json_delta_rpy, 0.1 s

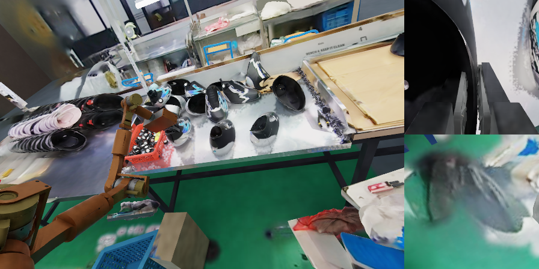R 514 -427 -284, 32 2 -95, 2 -100 -1, 84. L 824 689 114, 41 -22 -89, 23 -91 33, 4. Base. Head 36 46. Camera 329 21 675, 55 56 -62, 48 -82 -32

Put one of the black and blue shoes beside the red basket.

{"left": {"position": {"x": 1.7, "y": 0.7, "z": 0.7}, "rotation": {"roll": 0.0, "pitch": -0.4, "yaw": 0.0}, "grip": 0.00}}
